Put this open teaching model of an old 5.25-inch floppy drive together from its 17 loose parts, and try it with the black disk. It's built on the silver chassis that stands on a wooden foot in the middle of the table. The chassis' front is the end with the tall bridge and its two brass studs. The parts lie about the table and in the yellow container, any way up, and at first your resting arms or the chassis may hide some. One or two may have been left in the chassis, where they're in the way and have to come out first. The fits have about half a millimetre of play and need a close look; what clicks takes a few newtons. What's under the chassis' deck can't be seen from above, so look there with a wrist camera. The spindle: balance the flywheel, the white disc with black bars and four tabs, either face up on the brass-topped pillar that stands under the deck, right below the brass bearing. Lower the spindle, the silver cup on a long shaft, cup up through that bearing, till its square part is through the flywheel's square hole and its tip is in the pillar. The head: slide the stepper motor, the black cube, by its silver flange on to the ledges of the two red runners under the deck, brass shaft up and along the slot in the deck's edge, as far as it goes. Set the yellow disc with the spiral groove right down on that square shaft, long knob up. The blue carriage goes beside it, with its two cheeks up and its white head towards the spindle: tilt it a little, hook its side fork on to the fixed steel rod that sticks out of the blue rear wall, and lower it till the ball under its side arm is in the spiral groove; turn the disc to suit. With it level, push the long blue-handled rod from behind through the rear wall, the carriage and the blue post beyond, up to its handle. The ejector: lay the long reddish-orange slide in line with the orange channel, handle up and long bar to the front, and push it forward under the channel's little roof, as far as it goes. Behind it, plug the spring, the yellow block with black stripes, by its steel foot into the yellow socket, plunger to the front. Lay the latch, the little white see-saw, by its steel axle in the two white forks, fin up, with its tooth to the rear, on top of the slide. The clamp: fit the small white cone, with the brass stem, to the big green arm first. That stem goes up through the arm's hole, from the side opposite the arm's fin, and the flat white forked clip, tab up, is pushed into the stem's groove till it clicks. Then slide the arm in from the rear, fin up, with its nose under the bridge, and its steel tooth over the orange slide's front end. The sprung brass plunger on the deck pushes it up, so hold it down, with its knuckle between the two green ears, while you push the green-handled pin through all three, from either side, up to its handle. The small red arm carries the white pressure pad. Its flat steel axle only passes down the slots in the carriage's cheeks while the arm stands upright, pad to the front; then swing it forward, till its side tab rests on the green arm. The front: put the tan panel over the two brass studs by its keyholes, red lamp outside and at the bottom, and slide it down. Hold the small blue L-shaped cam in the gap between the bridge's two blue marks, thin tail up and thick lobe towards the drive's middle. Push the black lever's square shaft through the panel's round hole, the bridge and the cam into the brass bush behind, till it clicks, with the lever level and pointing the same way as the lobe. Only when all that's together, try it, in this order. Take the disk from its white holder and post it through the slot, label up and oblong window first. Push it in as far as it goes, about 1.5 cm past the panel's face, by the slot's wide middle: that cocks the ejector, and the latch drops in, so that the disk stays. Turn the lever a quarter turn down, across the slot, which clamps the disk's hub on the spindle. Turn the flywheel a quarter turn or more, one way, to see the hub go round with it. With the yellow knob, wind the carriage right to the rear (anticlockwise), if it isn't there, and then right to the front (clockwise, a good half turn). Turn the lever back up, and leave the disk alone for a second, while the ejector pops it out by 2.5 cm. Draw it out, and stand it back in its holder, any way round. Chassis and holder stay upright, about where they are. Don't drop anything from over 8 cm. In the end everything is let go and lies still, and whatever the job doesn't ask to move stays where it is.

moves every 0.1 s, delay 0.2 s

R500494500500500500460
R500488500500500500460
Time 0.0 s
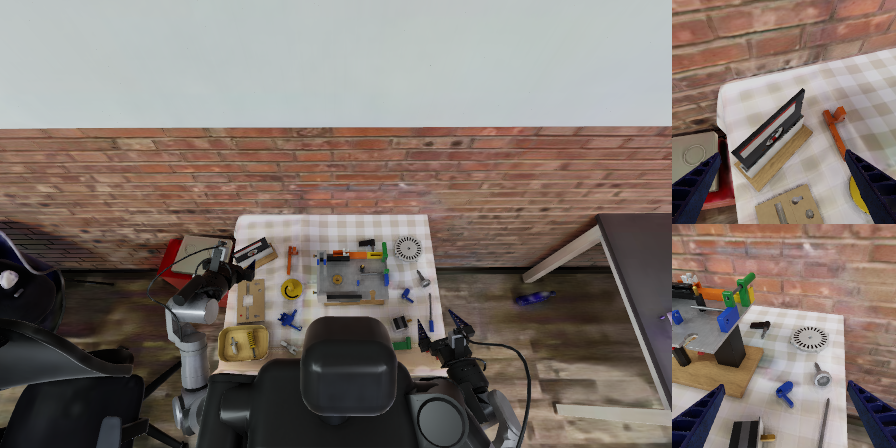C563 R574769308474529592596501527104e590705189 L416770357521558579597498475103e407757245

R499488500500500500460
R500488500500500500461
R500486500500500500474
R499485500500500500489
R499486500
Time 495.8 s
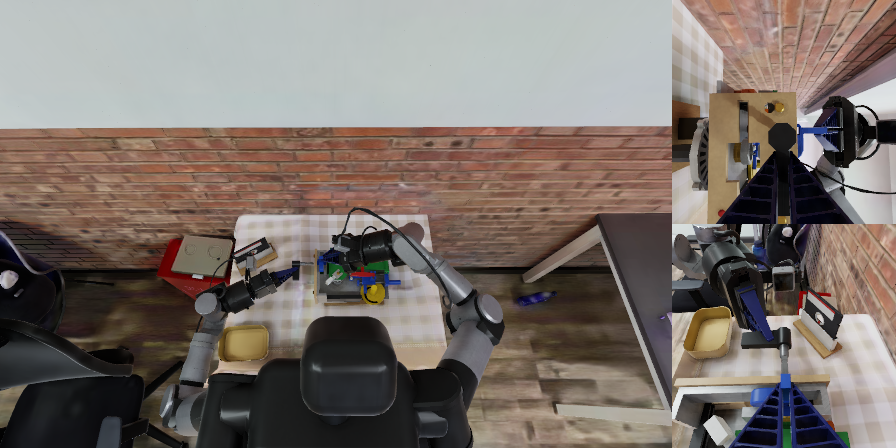C563 R485752348412548501500498600008e587725297 L466763344586500551500400501010e401753246

R500505501
R500504500
R500504500500499499493
R500505500
R500504500
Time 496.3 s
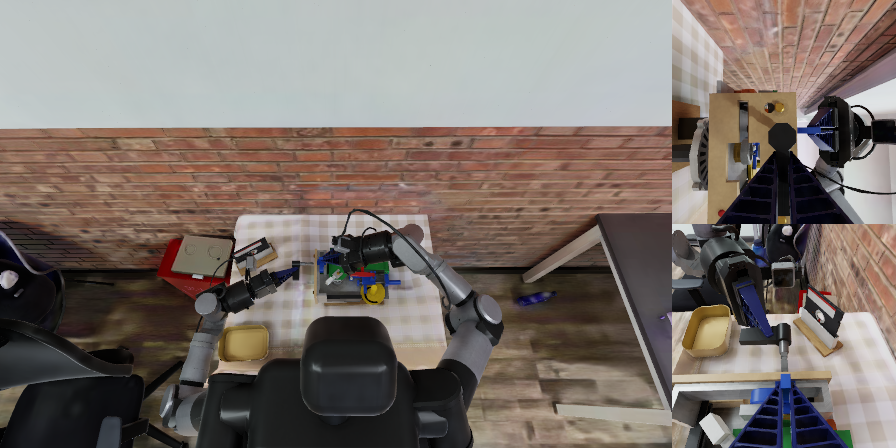C563 R485754348412548500499499600008e587726297 L466763344586500551500400501010e401753246

R501503500
R501504500
R500504501
R500503501
hold
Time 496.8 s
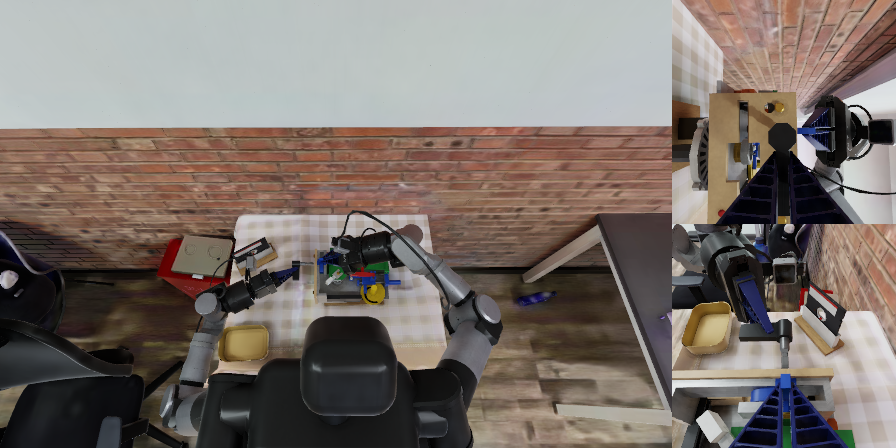C563 R485756348413549500499498600008e587726297 L466763344586500551500400501010e401753246

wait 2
L501499500501501500504
L502499500
L503499501
L503500500
L503499500
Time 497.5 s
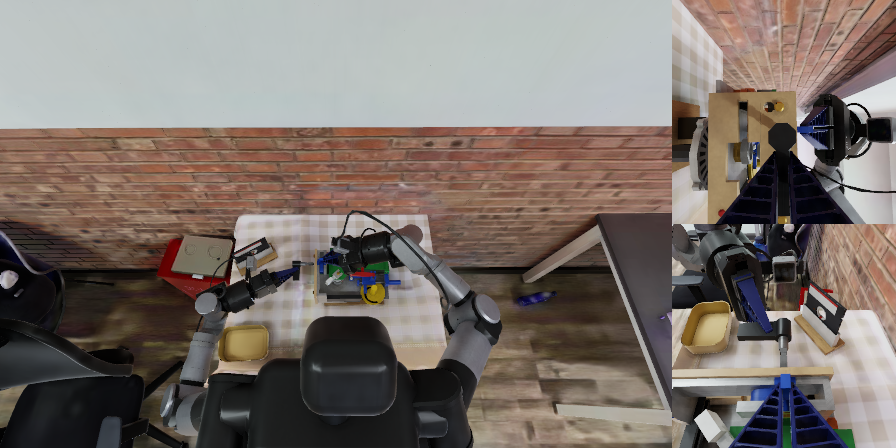C563 R485756348413549500499499600008e586726297 L467763344586500550500400500010e401753246

L504499500
L504499500
L504499500
L504499501
L504499500
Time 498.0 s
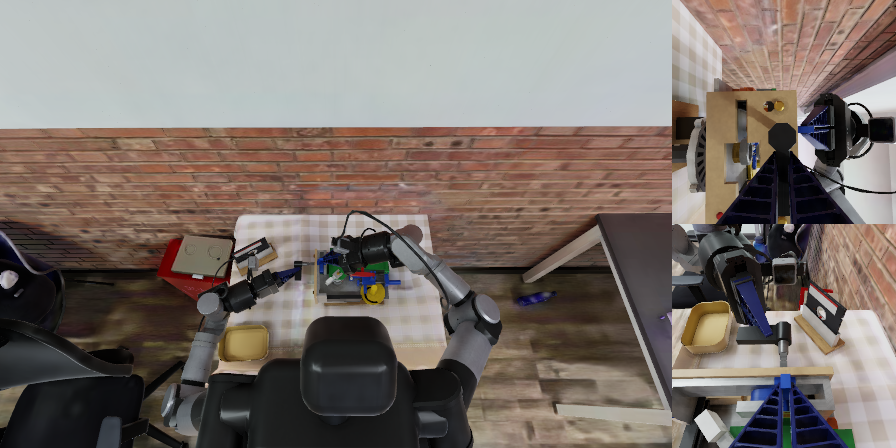C563 R485756348413549500499499600008e586726297 L468763344586500550500400500010e401753246

L504499500
L504499500
L504500500
L504499500
L503499500
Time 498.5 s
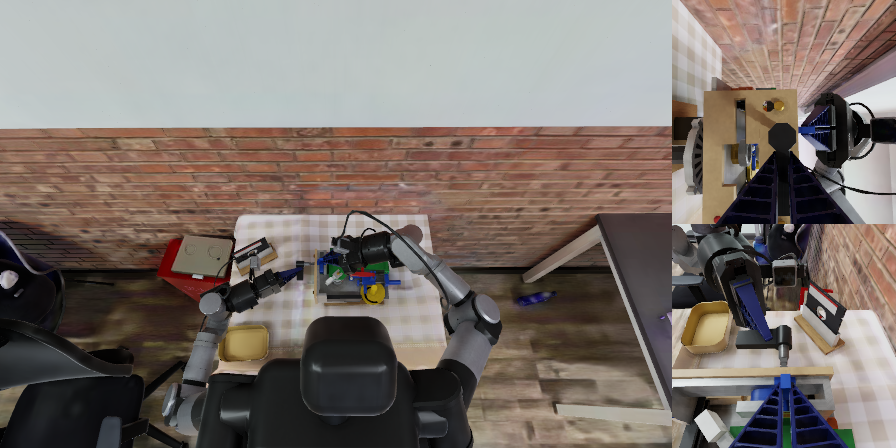C563 R485756348413549500499499600008e586726297 L470763344586500550500400500010e402754246

L502499500
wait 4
L502500500
L504500500
L504500500
L504500500
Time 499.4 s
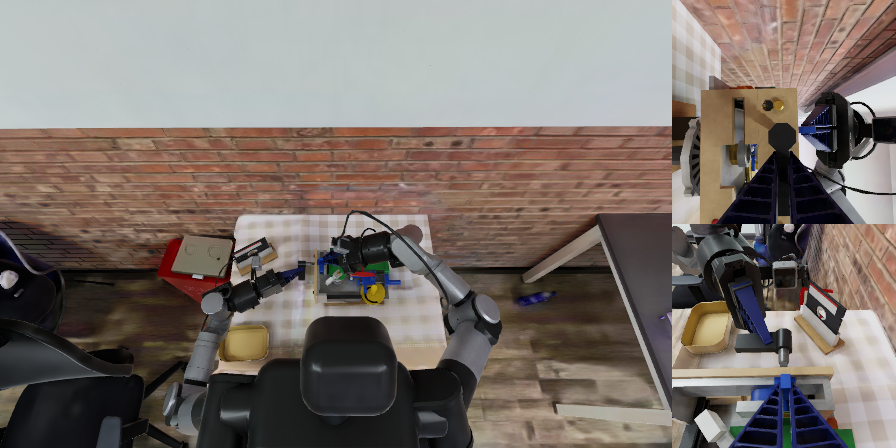C563 R485756348413549500499499600008e586726297 L472763344587500550500400500010e402754246

L505499500
L505499500
L506499499
L507499499
L506499499
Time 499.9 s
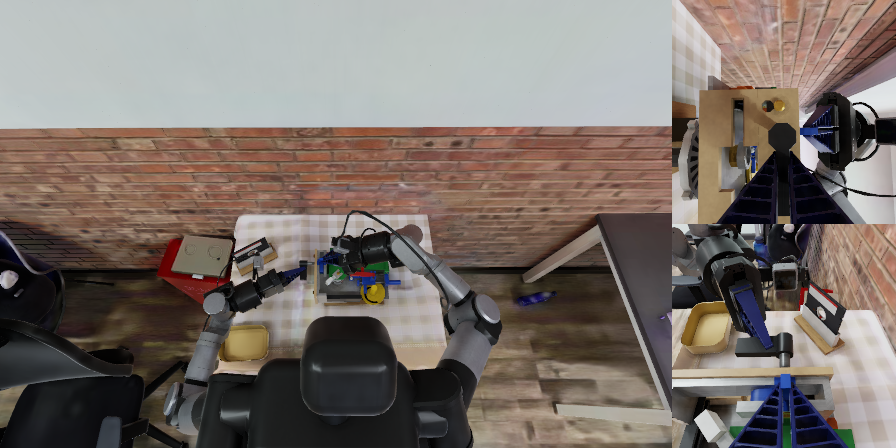C563 R485756348413549500499498600008e586726297 L473763344586500551500400500010e403754246

L505499499
L502499499
L502499499
L502499499
L502499499
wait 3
R501501500500500500514
R501501500500500500509
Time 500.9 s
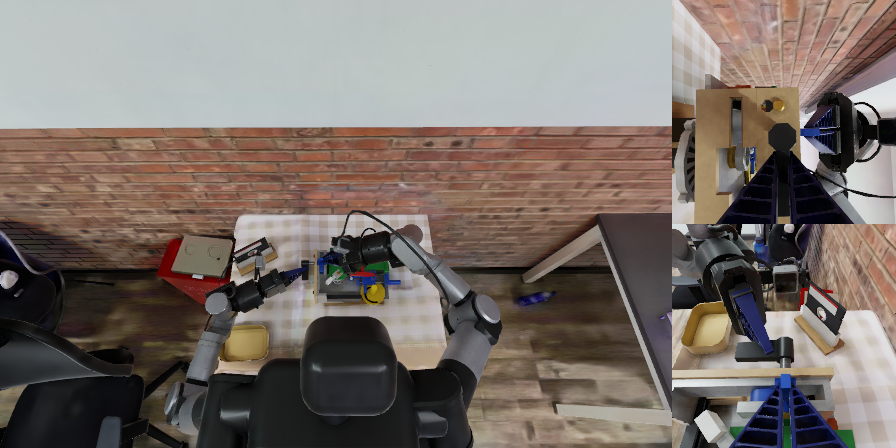C563 R485756348413549500499499600007e586726297 L474763344586500550500400500010e403754247

R500500500499500500505
hold
R499498499
hold
hold
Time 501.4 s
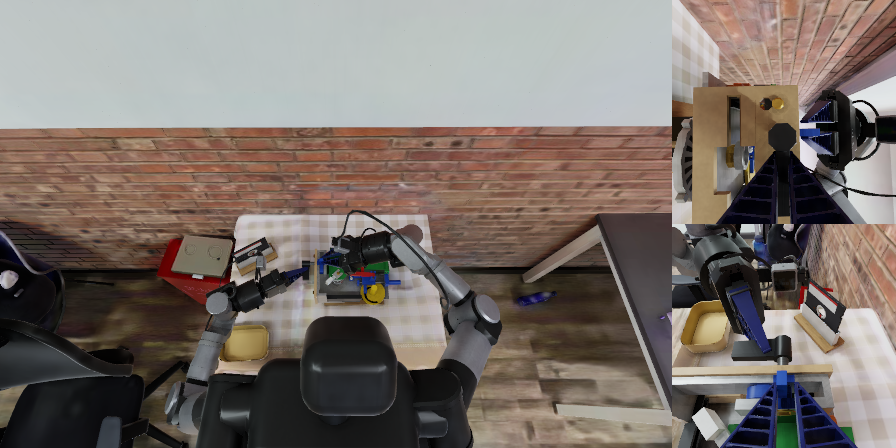C563 R485756348413549499499499600016e586726297 L475763344587500550500400500010e403755247

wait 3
L501500500
L503500500
L505501500
L506501499
L506501499
L506501500
L507501500
L507500500
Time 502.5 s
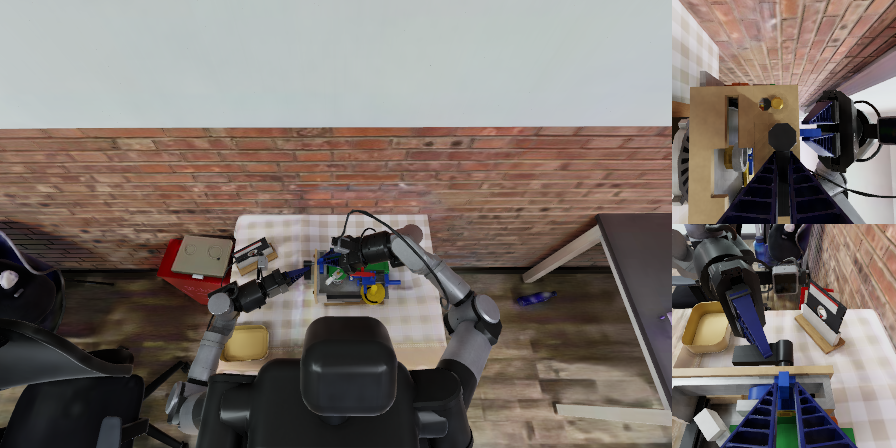C563 R485756348413549499499499600016e586726297 L476763344586500550500400500010e404755247

L506500500
L506500500
L505500500
L503500500
L502500499
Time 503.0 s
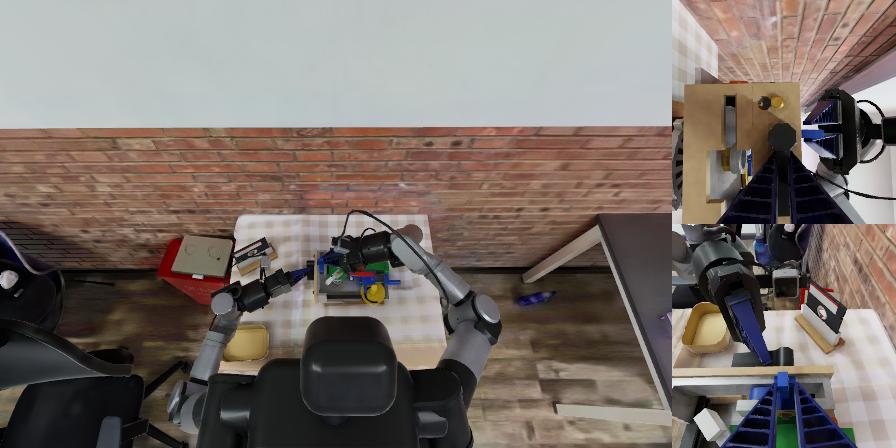C563 R485756348413549499499499600016e586726297 L478763344586500550500400500010e404755247

L502500499
L502500500
L502500499
L502500499
L502500499
L502500499
L502500499
L502500499
L502500499
L502500499
L496501499
L490501499
L486501499500500501500
L484502499
L486502500
L486503500500499502500
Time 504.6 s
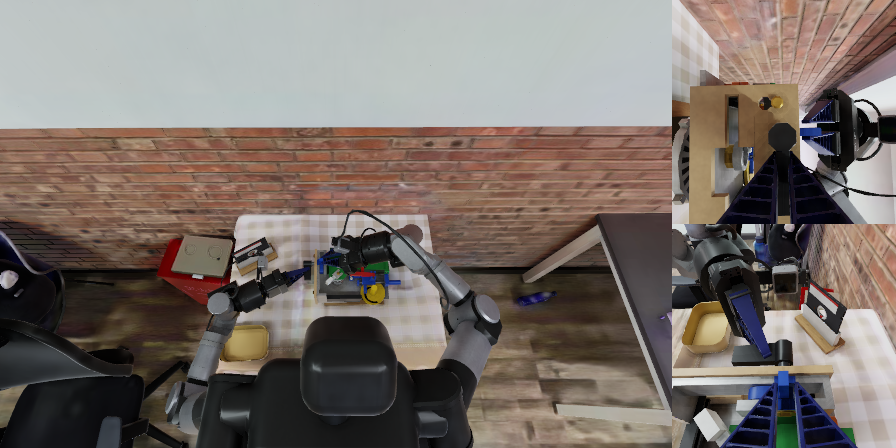C563 R485756348413549499499499600016e586726297 L474763344587500550500400500010e403754247

L485503499
L484504499
L484504499500500502500
L483505499
L483505500
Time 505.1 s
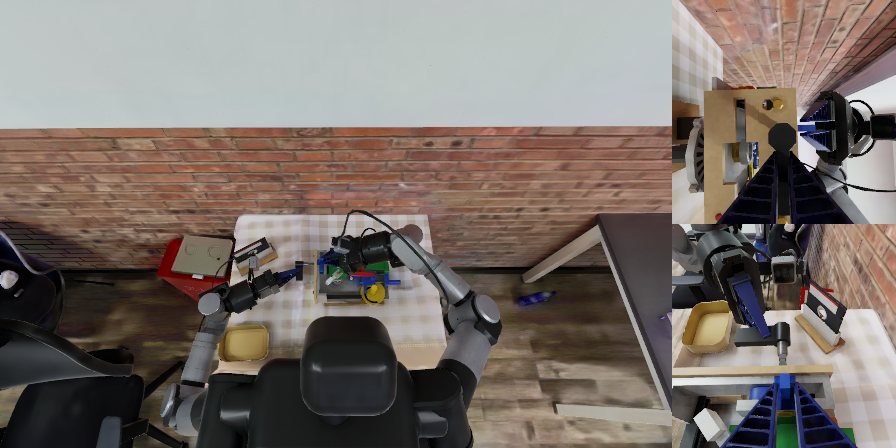C563 R485756348413549499499499600016e586726297 L468763343587501550502400499010e401753246

L483505500499499502500
L486504500
R502499500 L486505499499500502500
R504498500 L484506499499500503500
R506498500 L483505500
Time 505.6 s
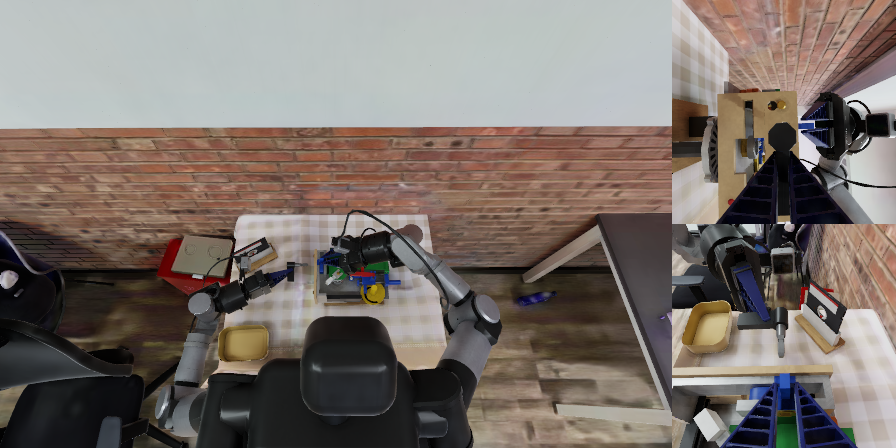C563 R485756348413549499499499600016e586726297 L461764342587503549504400499010e398751245

R506498500 L483504499
R506498500 L483505499500499502500
R507499500 L483505500500499503500
R507499500 L483505499
R506499500 L484505499499499502500
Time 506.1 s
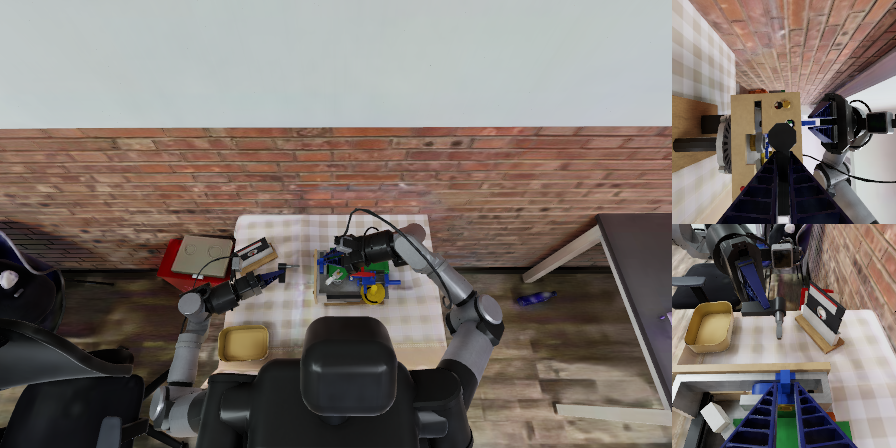C563 R488754348413549499499499600016e588725297 L454764342587505549507400499010e396749245

R505499500500501500515 L485506499499499503500
R505500500500501499515 L484505498500500503500
R505499500500500499509 L483505498500500503500
R505498501 L483505498499499503500
R505498501 L484505498500499504500
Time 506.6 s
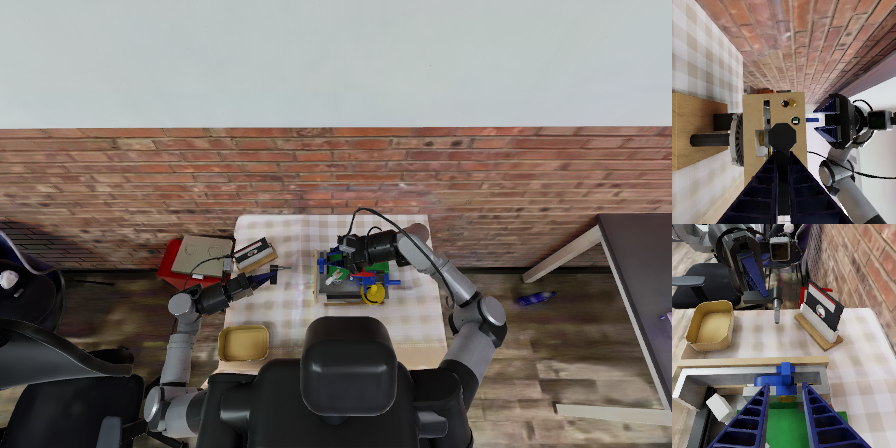C563 R490753347413549499499499600030e589725296 L447766341587508549510401499010e393747245

R505499502 L483506498500500504500e499499500
R505499501500500499500 L483506498499500503500e499499501
R505499501 L485503500
R504498502501500497500 L488506496500500505500
R503498501501500494500 L488509493500500508500
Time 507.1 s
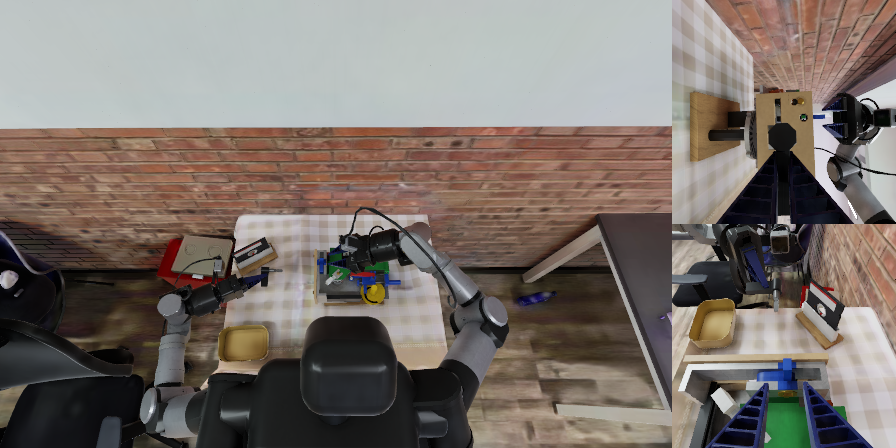C563 R491752347413550499498499600031e590723297 L440767339586512549514401500010e392745245

R501497500501500494500 L488510491500501508500
R501497500500499494500 L489510491499501508500
R501498500500499494500 L490509492499501508500
R501498501501500494500 L496509492500501508500
R502499500500499494500 L502508492500501507500
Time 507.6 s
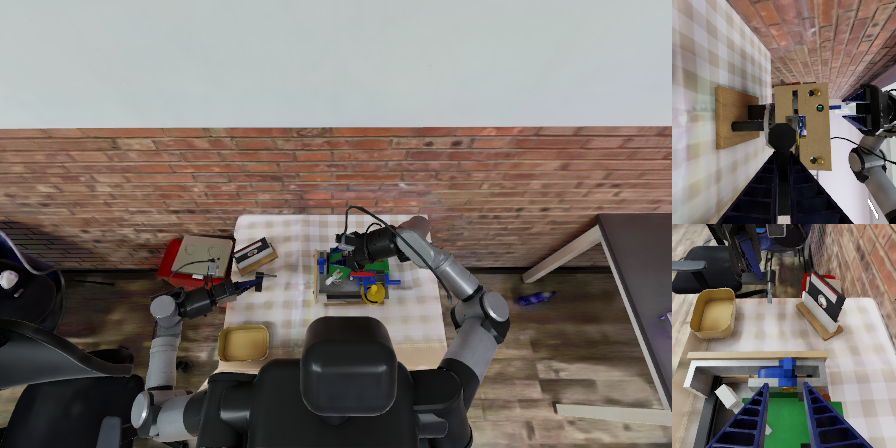C563 R491750348418558499497499600031e589719299 L435770335585523547527404500010e389742242

R501498500500499495500 L505508492499501506500
R501498502500500495500 L505508493499501506500
R501499500500499495500 L504507493499501506500
R501499501501499496500e500486504 L503506493499500505500
R501500501500500497500e501486503 L503506494499500504500
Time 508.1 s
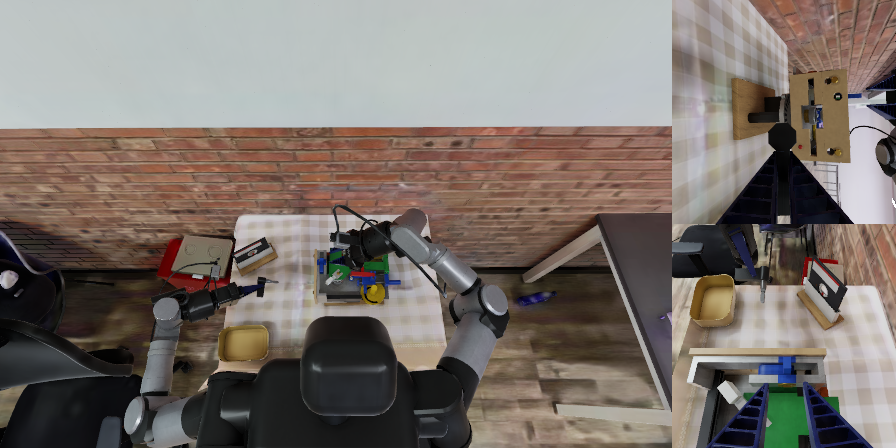C563 R492749347424565498496499600031e587714302 L438773332583532545537407499010e387739239

R502499502500500497500 L502506495499501504500
L500506495500501504500
L498506495500501504500
R501502500 L496506496499501504500
R501502500 L496506496499500504500
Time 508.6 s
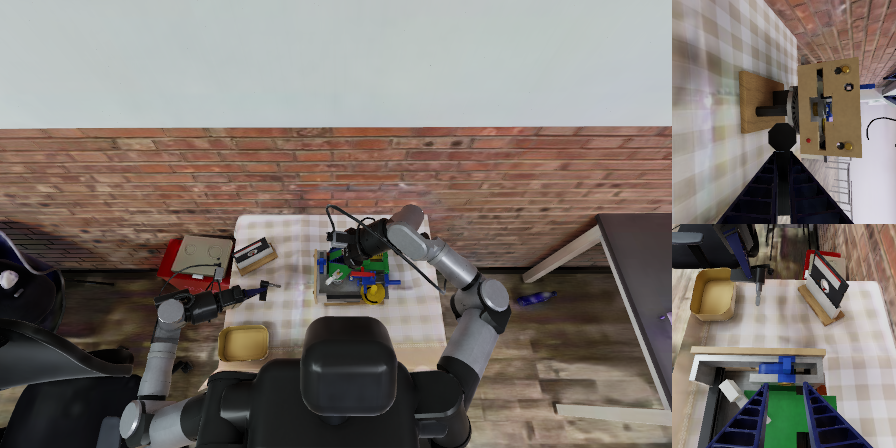C563 R492748347427568497495498600031e587710304 L439775329582537543542409499010e386738237

Re503493500 L497506495499500504500
Re503492500 L497506496499501504500
R502500502 L496505497499501504500
L496505496499501504500
L497505495500501504500
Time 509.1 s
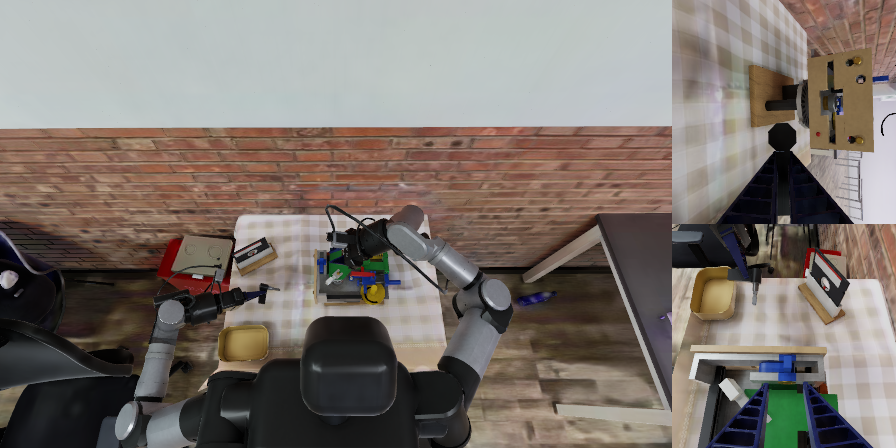C563 R492749348427568497495499600031e587708304 L438777327580543541547412500010e385736236

L497506496500500504500
L496506496499500504500
L496505497499500503500
L497503498
L497502499
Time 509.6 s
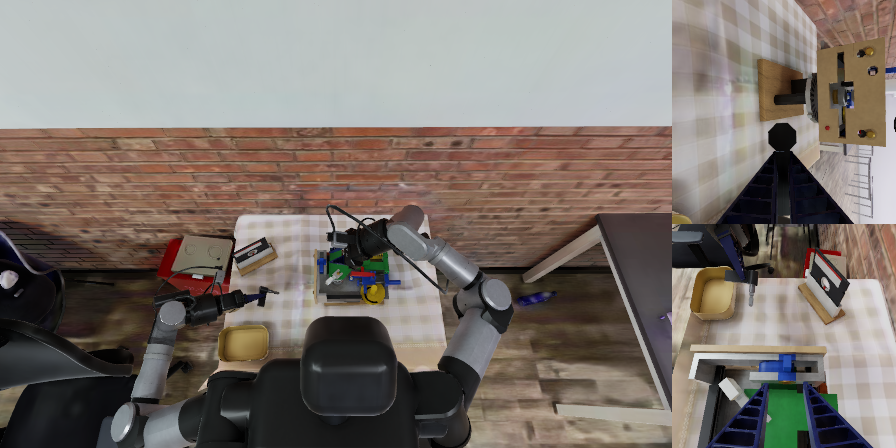C563 R492749347427568497495499600031e587708304 L438778325579547540551414500010e384734236

L497502500
L497502500
L497502500
L498502500
L499501501
L499501500
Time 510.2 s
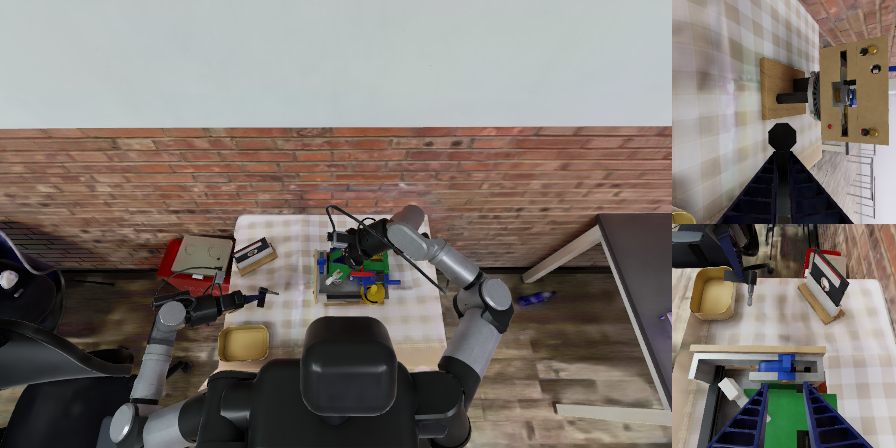C563 R492749348427568497495499600031e587708304 L437779325578548540552415500010e384734235

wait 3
R497503500500501500500
R494506500
R492508498499501499500
R494506497
R494504498499500500500
R494504499
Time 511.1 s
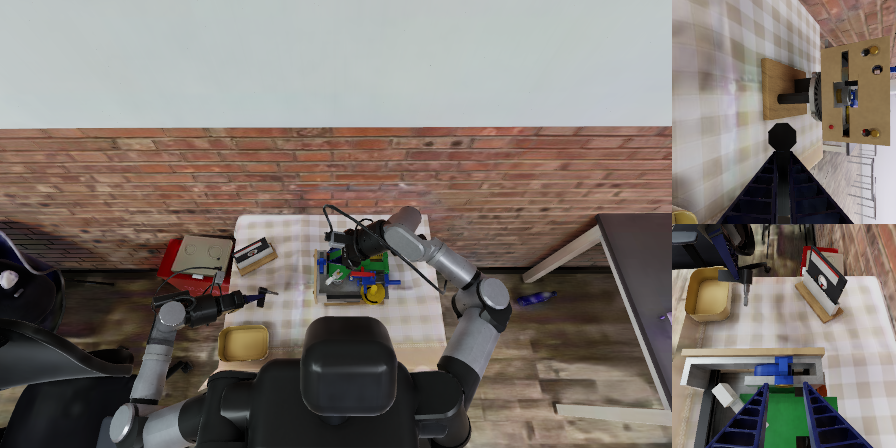C563 R490751348427569499498500600031e586709304 L437779325578548540552415500010e383734235

R494505499
R495505499499500500500
R495505499498501500500
R497503500
R497503500
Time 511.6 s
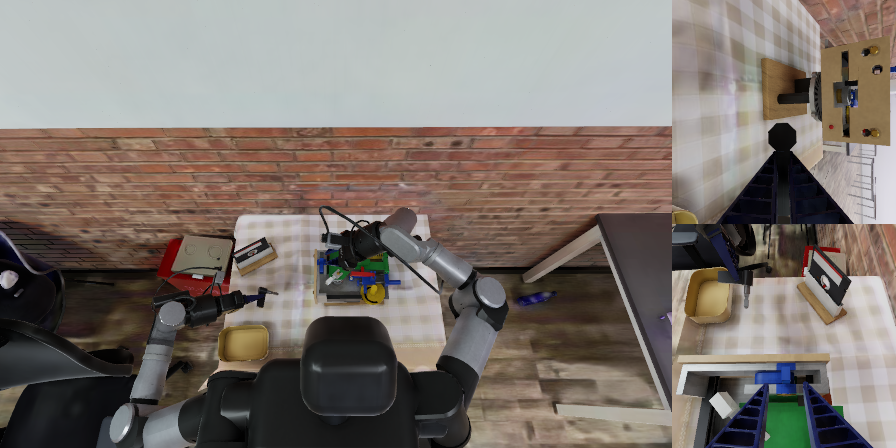C563 R488753348427569498498501600031e585710305 L437779325578548540552415500010e383734235

R496503499
R495504499
R495504499
R495504499
R495504499
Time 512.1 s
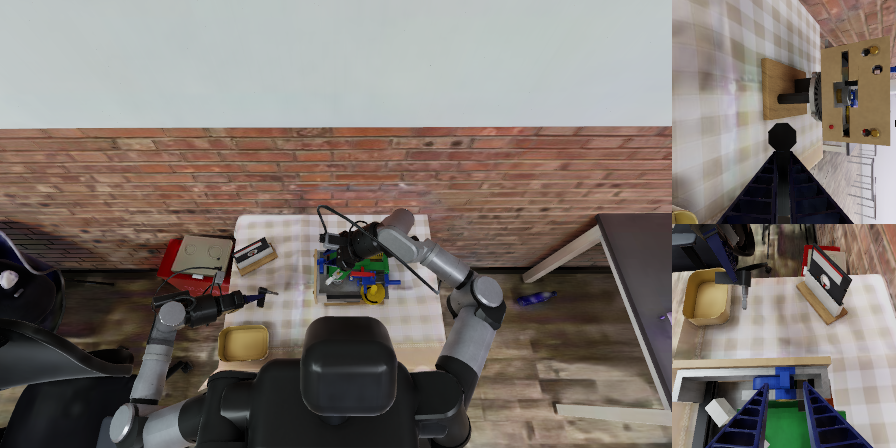C563 R486755348427569498499501600031e584710305 L437779325578548540552415500010e383734235

R497503499
R497502499
R496503499
R495504499
R497503499500500500469
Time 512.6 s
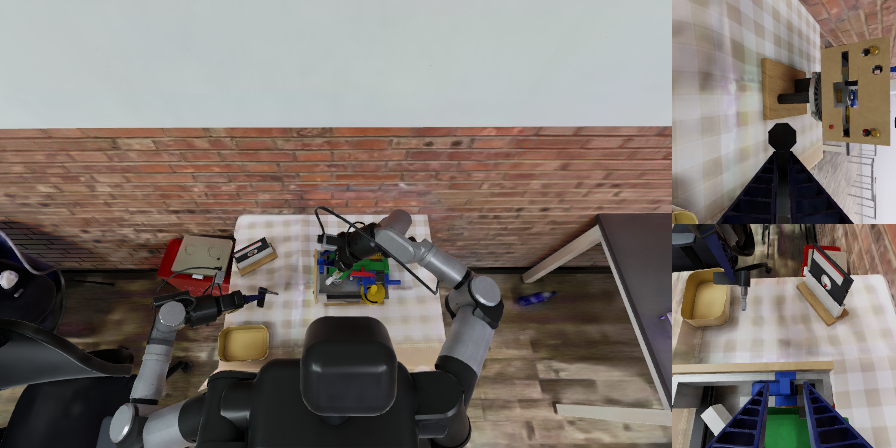C563 R485756348427569498499501600031e583711306 L437779325578548540552415500010e383734235

R499501499500500500469
R499501499500499500483
R499501498500499500493
R499501498499500500493
R499500499499500500493
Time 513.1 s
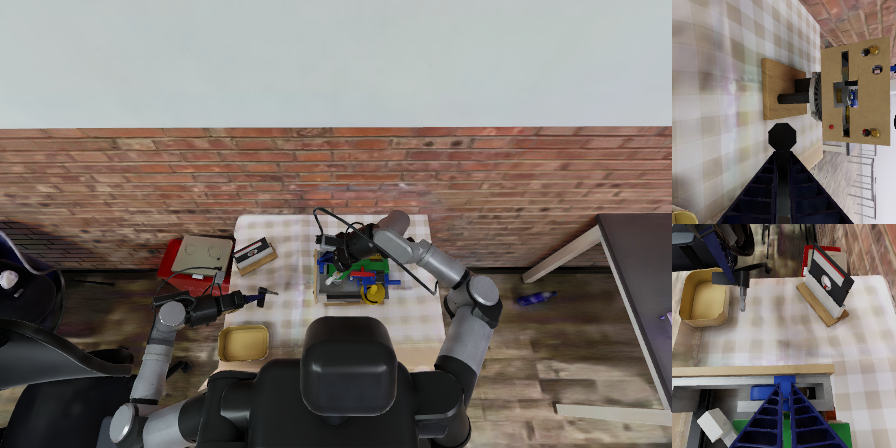C563 R484756348427568498498501600007e582711306 L437779325578548540552415500010e383734235

hold
hold
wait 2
R500494499
R500488499
R500485501
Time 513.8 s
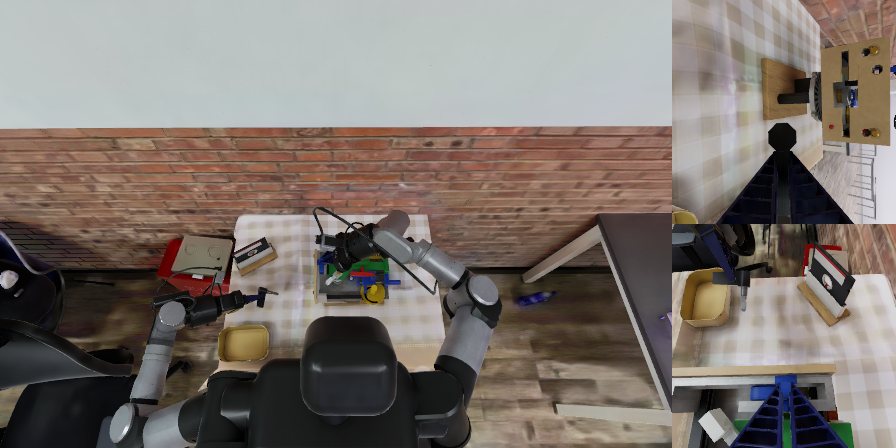C563 R484756347427569497498502600007e582711306 L437779325578548540552415500010e383734235

R500484502
R500483501
R500483502
R500483501
R502490501
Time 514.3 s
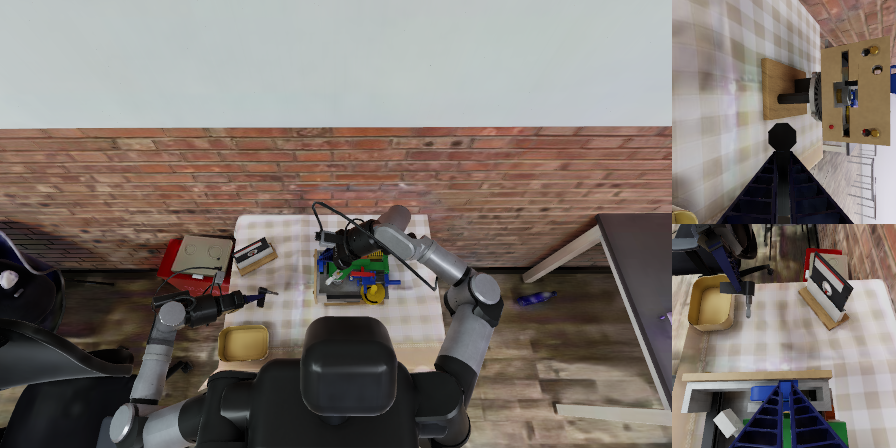C563 R484749347427568497498502600007e582708307 L437779325578548540552415500010e383734235

R502490502
R502488501
R501484502
R502485503
R502485503
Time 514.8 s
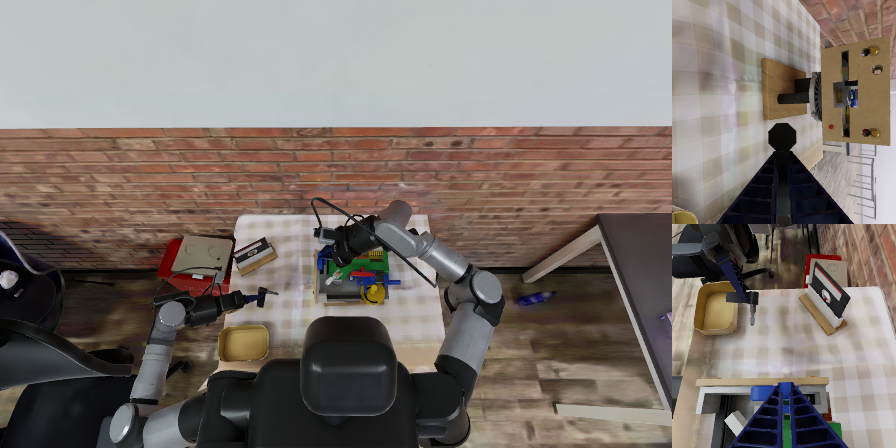C563 R483742347427568497498502600007e581704308 L437779325578548540552415500010e383734235

R503485503e502485500
R502487502e503485500
R503488504
R502487502
R502485503
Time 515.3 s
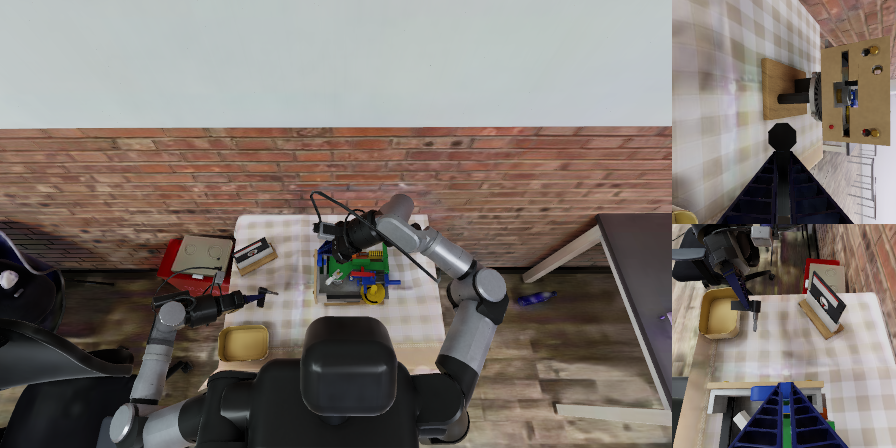C563 R483735347427568497497502600008e581699308 L437779325578548540552415500010e383734235

R502485503
R502485503
R502485502e501485499
R502485502e502484499
R503493504
